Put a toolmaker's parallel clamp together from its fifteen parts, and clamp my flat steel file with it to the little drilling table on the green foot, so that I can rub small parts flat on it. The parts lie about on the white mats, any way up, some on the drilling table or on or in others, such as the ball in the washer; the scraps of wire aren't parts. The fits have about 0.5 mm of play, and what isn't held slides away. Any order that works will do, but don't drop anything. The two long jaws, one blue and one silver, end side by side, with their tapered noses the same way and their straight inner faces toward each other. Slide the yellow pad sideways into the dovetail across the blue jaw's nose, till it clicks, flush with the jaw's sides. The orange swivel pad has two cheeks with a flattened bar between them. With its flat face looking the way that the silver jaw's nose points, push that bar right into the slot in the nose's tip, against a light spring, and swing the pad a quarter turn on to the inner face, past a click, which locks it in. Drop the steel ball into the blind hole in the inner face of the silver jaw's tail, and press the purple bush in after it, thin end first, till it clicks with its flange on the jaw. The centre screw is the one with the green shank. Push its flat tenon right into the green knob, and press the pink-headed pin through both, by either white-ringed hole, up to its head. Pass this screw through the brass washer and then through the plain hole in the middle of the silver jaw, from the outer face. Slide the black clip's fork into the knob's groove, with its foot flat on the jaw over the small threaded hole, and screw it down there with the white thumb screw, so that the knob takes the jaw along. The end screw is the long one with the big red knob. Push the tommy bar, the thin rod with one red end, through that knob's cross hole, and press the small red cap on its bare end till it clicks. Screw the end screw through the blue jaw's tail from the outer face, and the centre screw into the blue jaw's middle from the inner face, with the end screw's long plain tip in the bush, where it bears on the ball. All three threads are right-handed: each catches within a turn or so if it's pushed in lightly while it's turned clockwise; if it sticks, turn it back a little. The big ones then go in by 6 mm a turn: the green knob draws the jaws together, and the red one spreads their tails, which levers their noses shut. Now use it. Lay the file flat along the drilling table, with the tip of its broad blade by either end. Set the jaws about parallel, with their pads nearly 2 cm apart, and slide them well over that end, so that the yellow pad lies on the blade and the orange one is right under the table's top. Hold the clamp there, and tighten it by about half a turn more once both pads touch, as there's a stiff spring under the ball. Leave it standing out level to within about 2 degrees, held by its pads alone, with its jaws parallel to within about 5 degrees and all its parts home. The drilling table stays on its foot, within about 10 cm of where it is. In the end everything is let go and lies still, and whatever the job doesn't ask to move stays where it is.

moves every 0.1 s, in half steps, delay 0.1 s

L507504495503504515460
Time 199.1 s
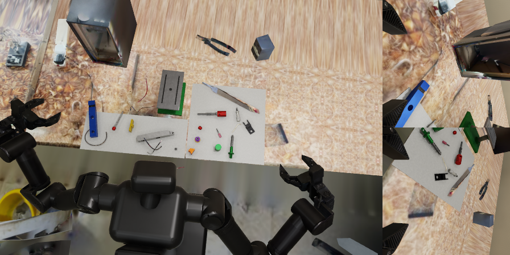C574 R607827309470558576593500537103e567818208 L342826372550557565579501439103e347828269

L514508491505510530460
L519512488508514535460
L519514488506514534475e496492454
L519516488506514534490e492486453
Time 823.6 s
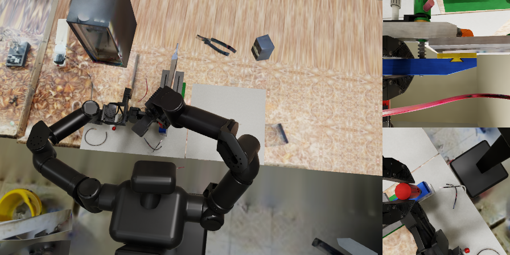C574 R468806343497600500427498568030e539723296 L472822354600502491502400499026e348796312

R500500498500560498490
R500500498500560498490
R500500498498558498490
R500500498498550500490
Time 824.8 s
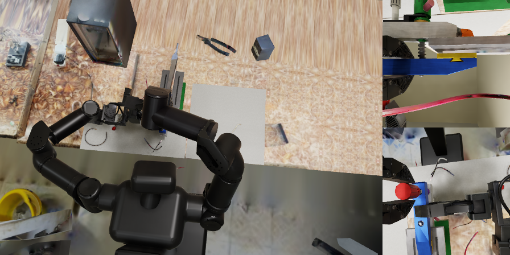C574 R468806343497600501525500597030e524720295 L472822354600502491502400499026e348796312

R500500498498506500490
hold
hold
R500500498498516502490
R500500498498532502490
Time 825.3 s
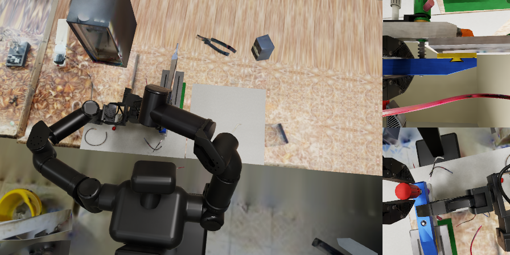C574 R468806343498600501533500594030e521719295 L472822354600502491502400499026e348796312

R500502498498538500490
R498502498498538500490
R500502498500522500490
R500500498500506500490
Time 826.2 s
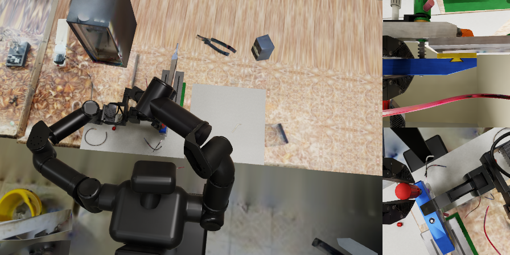C574 R468806343497600501556501583030e516717292 L472822354600502490502400499026e348796312

L500500500500500500506
L498506500
L498506500
L498506500
L498506500
L498506500
L500506500
L500506500
L500506500
L500504500
L500504500
L500504500
L500504500
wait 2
L487504501
L477506503
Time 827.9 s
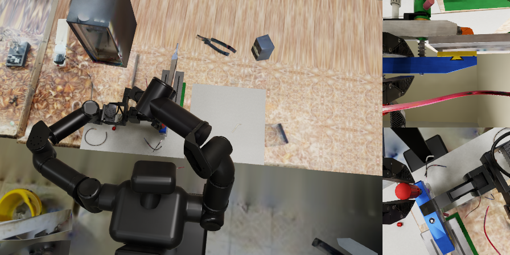C574 R468806343497600501556501583030e516717292 L471822354600501490501400499033e348796312

L464506506
L455504506
L453502508
L455500510
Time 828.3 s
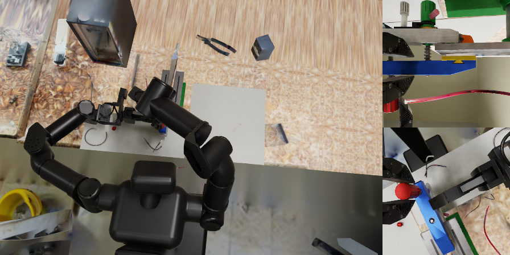C574 R468806343497600501556501583030e516717292 L464823354599501490501400500033e346795309

L451504507508496512500
L445510506514492522500
L451506499517490526506
L460508495518490531506
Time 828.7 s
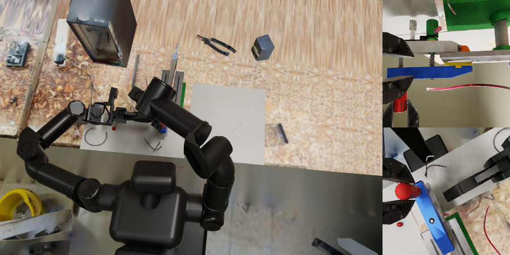C574 R468806343497600501556501583030e516717292 L455826355599513494513401494034e341792303

L464506494520490531505
L464506496522490530500
L463506493522490530500
L463508493522490530500
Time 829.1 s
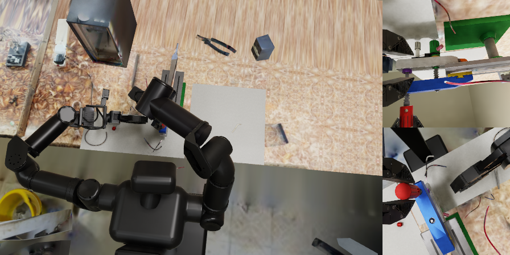C574 R468806343497600501556501583030e516717292 L447829353593536504536408483039e336786293

L463508493522490530500
L461510493524490530500
L461510493524490528500
L459510493524492528500
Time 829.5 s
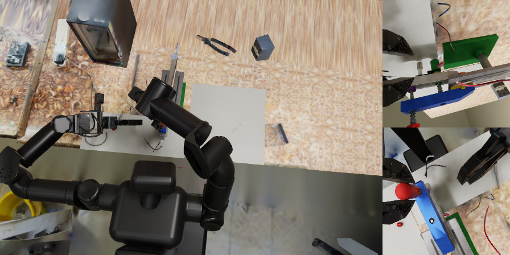C574 R468806343497600501556501583030e516717292 L439833352582554517557422473039e333782282

L457512490526492529500
L457510492527492527500
L457512490527492525500
L455514492529492525500
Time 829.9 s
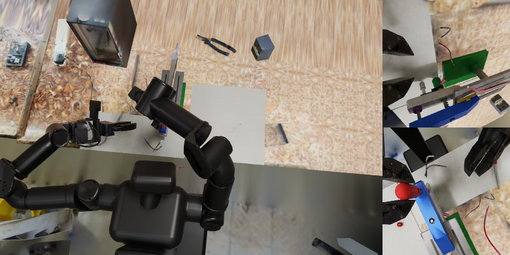C574 R468806343497600501556501583030e516717292 L430836351568565533573442464039e331780270

L454518485530492523500e504502419
L452518485528492521500e508506413
L451514489530492519500
L449516488533492518500
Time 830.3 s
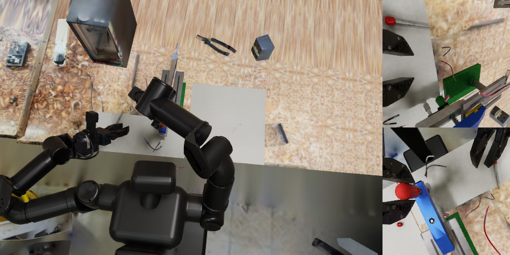C574 R468806343497600501556501583030e516717292 L420840349554567551583465457039e332779254

L451522483532492513500
L449524480530490511500
L450526478527490508500
L457522480524492503500
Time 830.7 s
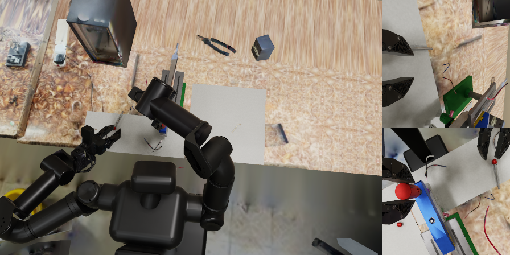C574 R468806343497600501556501583030e516717292 L409844348544557570588487455039e338779235

L465520484518494502500
L478516491508496500500
L483512494508496500500
L482506496512496501500
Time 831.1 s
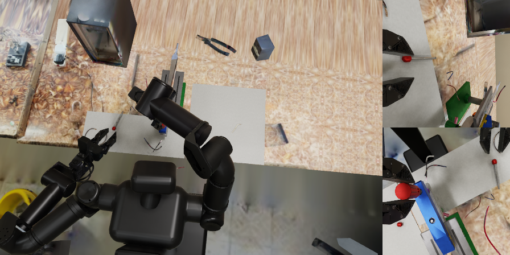C574 R468806343497600501556501583030e516717292 L403847346541549577590495456039e344780224

L481510494509496498500
L482508496509498498500
L486506499508498500500
L488506497506498499500
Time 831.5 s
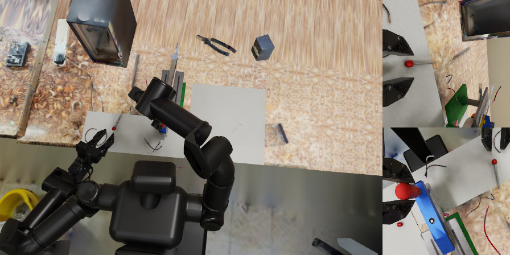C574 R468806343497600501556501583030e516717292 L400848345540543581590498457039e347782220

L490504498504498499500
L488504497504498501500
L490502500506498501500
L492504500
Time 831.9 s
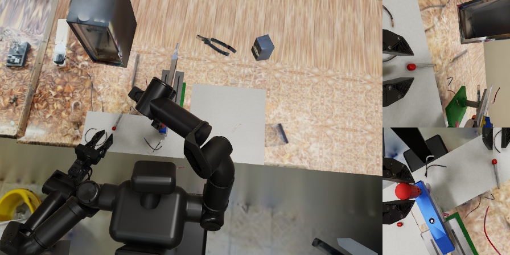C574 R468806343497600501556501583030e516717292 L398849344539540583591501458039e348783219

L496502499
hold
hold
hold
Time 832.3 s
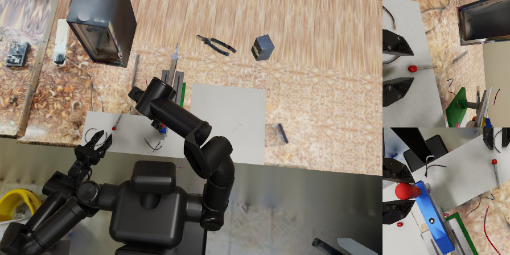C574 R468806343497600501556501583030e516717292 L397849344538539584591501458039e348784219

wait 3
L509506514500498500485
L517514526500496500485
L518508519500500500488
L515508516
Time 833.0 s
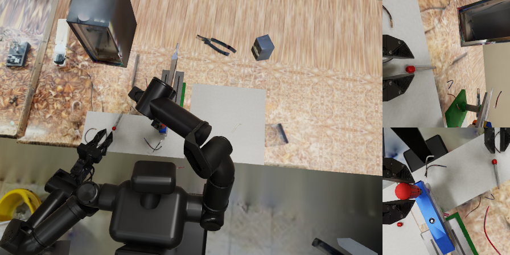C574 R468806343497600501556501583030e516717292 L399850347536539585592501460026e346787221

L512510519500498500500
L514510520
L511506513
L506508512
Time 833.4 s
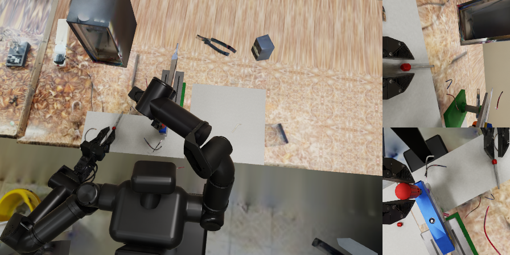C574 R468806343497600501556501583030e516717292 L402852350536539585592501461024e344790225

L504508511
L504506511
L504506511
L502506511
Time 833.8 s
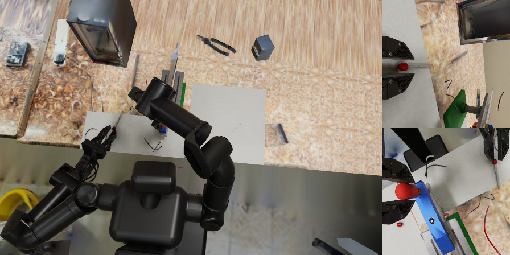C574 R468806343497600501556501583030e516717292 L403853352536539585592501461024e342792228

L502506509
L502506509
L501506504e493498515
Le493496511
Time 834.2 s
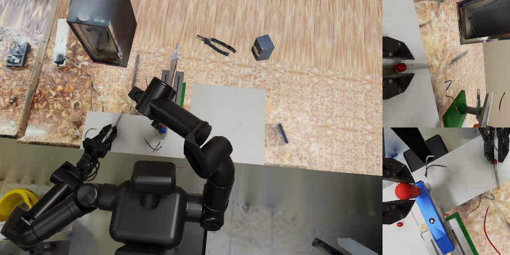C574 R468806343497600501556501583030e516717292 L403853354536539585592501461024e341793230

hold
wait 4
L500502502
L500504500
L502504500
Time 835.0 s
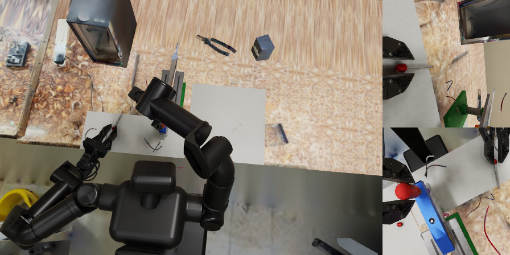C574 R468806343497600501556501583030e516717292 L403854354536539585592501461024e340793231

L502504500
L502504500
L502504500
L502504500
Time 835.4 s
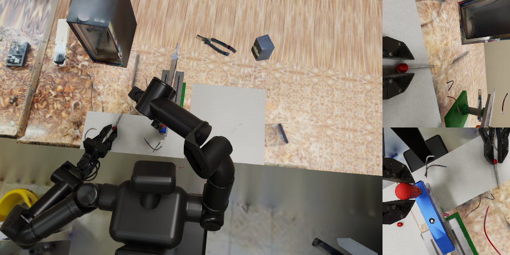C574 R468806343497600501556501583030e516717292 L403855354536539585592501461024e340793232

L500506500
L500508500
L500500500
hold
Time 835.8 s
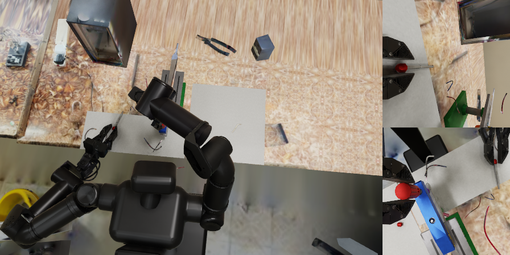C574 R468806343497600501556501583030e516717292 L403855354536538585592501461024e340794232

hold
hold
hold
L503498497
L504494493
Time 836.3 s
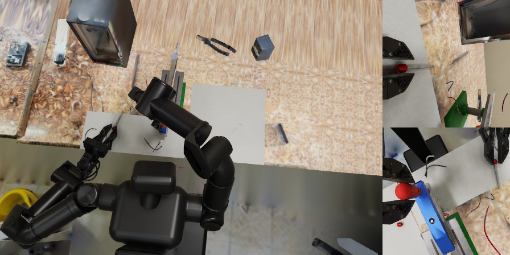C574 R468806343497600501556501583030e516717292 L403855354536539585592501461024e340793232

L501494494498498500476
L500498498498498500476
L500498500500500500484
L500500500500500500485
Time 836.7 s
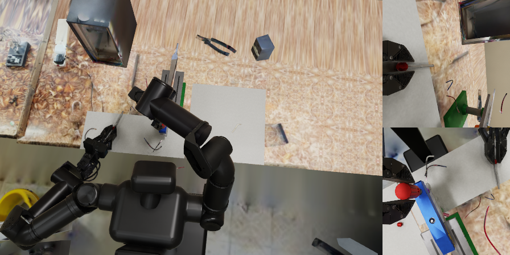C574 R468806343497600501556501583030e516717292 L403854353535540585592500461015e341792231

L500500500500500500485
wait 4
L500454500
L500408500
L509392504511512505490
L514408503519522508490
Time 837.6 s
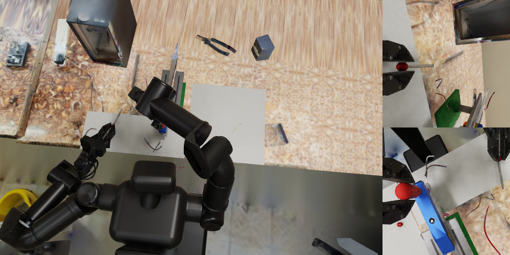C574 R468806343497600501556501583030e516717292 L404843353537539584591500459015e342789228

L515422506521524509490
L519424506524526510490
L521430507524528510490
L517436508522528509490
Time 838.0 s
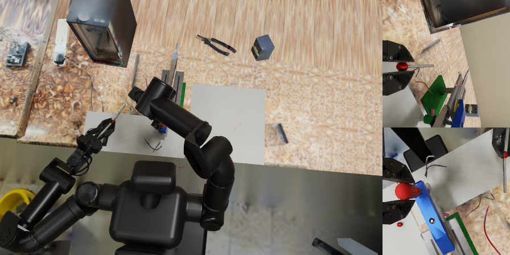C574 R468806343497600501556501583030e516717292 L409827354551529581582513443015e343785225

L516438510525528508490
L519442508525528508490
L519448508522528509490
L521450507524528510490
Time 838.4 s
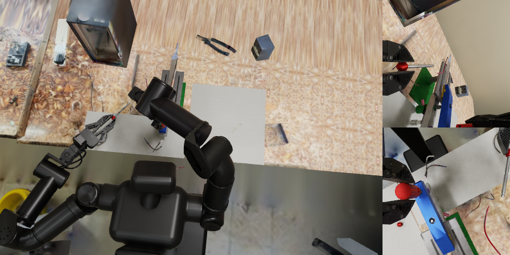C574 R468806343497600501556501583030e516717292 L413816354566521572567527431015e341787229

L521454507525528508490
L521458507523528507490
L521464507525528508490
L521468505525530508490
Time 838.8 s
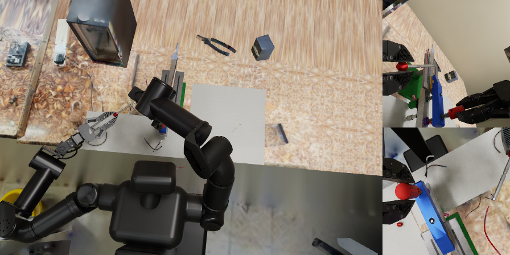C574 R468806343497600501556501583030e516717292 L418807355579514560550543425016e337790237

L521476505522530509490
L521478505522528509490
L522482503523528507490e484514568
L522488503523530507490e487510573
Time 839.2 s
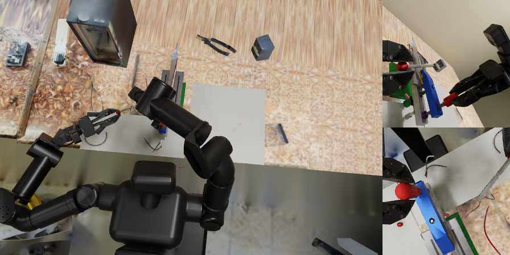C574 R468806343497600501556501583030e516717292 L422802355589511544530558424016e334791250

L521490505523530507490
L523494505522530509490
L522502503522530509490
L522506501524530510490
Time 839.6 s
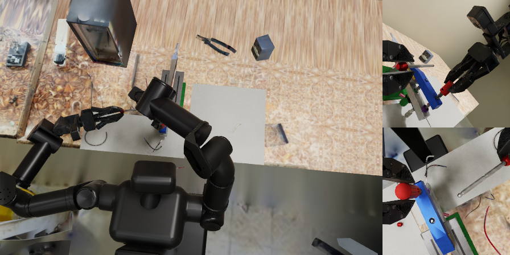C574 R468806343497600501556501583030e516717292 L426801355596510526511571430016e332791265

L522514503522528509490
L522516503522528509490
L520522501522530511490
L520526501520530511490
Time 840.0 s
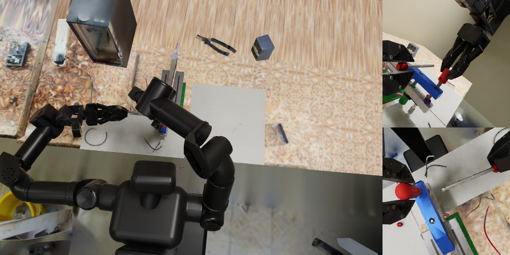C574 R468806343497600501556501583030e516717292 L430803354599513507493582443016e333787282

L514518503511518507490
L516516500503508503490
L518512494504504501490
L516510491503506503490
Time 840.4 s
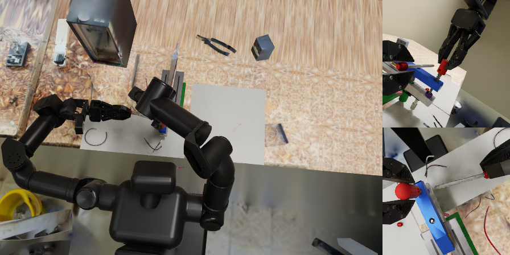C574 R468806343497600501556501583030e516717292 L434806355599517498484586451016e336783293

L514506493504506501490
L513504495
L509504496502502500490
L509504496502504502490
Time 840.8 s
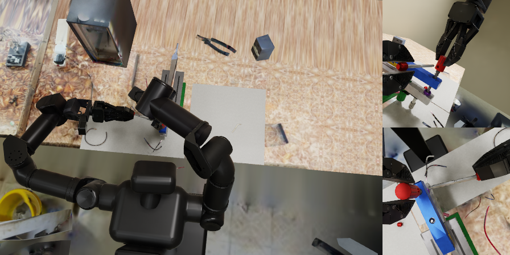C574 R468806343497600501556501583030e516717292 L436808353598518495482587454016e337783296

L511502496
L511504496502504500490
L507502497
hold
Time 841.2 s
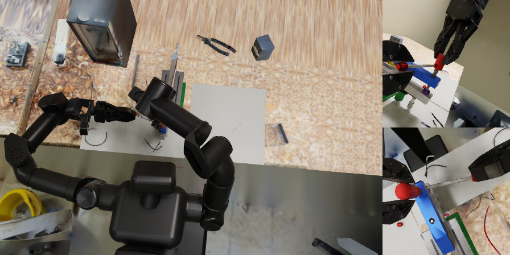C574 R468806343497600501556501583030e516717292 L438808353598518493480587455016e337782297

hold
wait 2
L503500503
L507500504500504500490
L505500503
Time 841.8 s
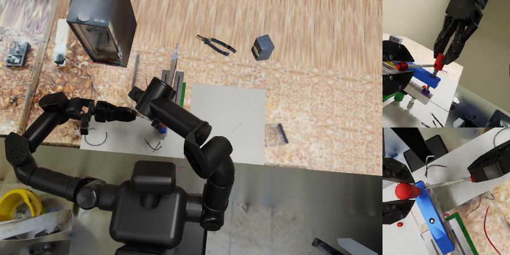C574 R468806343497600501556501583030e516717292 L439808353598518492480587455016e338782298

L507500504
L507500504500504502490
L505498503
L506500499
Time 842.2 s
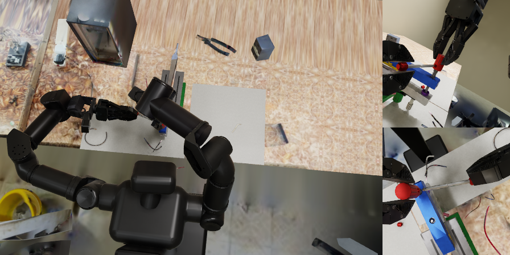C574 R468806343497600501556501583030e516717292 L440808354598519490479587456016e339781301

L509502496
L507500497
hold
hold
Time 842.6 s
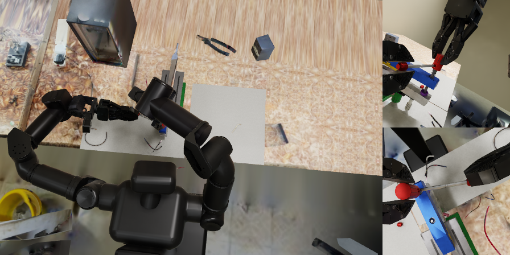C574 R468806343497600501556501583030e516717292 L441808353598519489478587456016e339781301

hold
L500500498502498500490
L501500496502496500490
L503498495
L507498495
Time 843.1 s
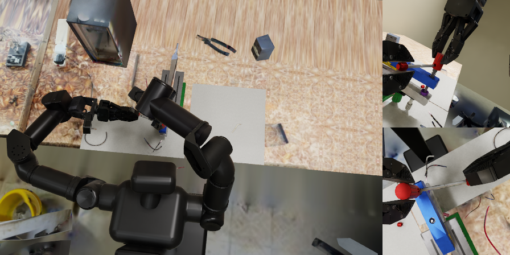C574 R468806343497600501556501583030e516717292 L441808353598519491478587456016e339781300

L509498496
L509498496
L509500496
L509500496
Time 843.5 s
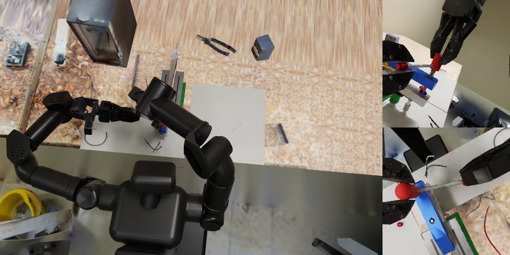C574 R468806343498600501556500583030e516717292 L443808352598519491479587456016e338781299

L500500500
L500500500
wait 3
L502500498
L505500497
L505502497513500495490
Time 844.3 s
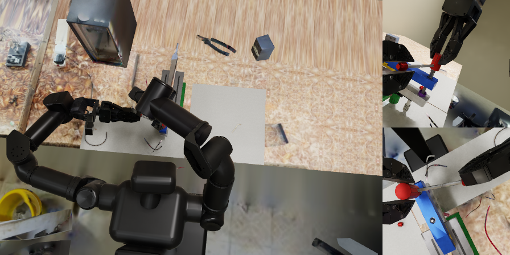C574 R468806343498600501556500583030e516717292 L444808352598519491479587456016e338781299

L503502497525500489490
L499502496527502488490
L500502498530502486490
L500500498502502498490
